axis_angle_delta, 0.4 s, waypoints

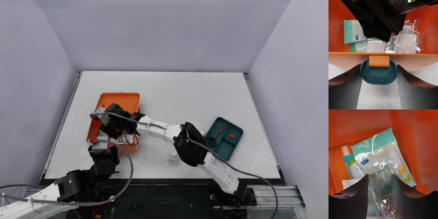R 298 259 53, 20 73 -65, 96 -28 -1, 30. L 186 232 106, 94 0 -33, 1 -100 2, 49. Camera -96 9 839, 56 -2 -83, -2 -100 2

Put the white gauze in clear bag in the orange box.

right position: 0.1 0.3 1.5; rotation: 0.80 -0.60 0.09 2.0; gripper: 3.0
left position: -0.1 0.2 -0.1; rotation: 0.93 0.25 -0.25 1.6; gripper: 0.5
